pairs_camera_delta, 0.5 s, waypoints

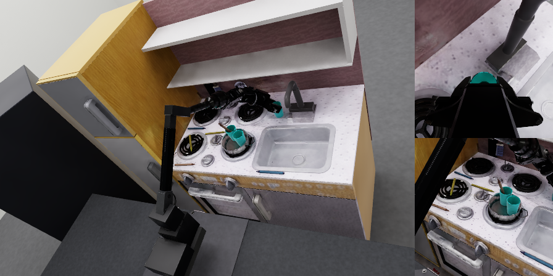R 234 -111 1038, 85 18 50, 33 55 -76, 38. Camera 749, -44 -63 -64

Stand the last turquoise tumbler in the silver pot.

position x=-142 y=+29 z=-61 rotation rx=-4.4 ry=-6.4 rz=-6.0 grip=-6
